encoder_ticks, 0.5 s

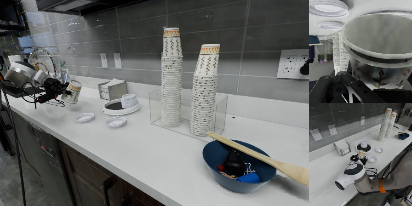R joints 69 53 -24 -75 -47 90 127, 569 348 128, 44 -84 -31, 88 47 0, 76. Camera 130 -571 358, 75 57 -34, 59 -80 -5
2830,2656,1771,1190,1516,3076,3494,76

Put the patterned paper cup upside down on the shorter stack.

2739,2331,1760,929,1550,3274,3275,76
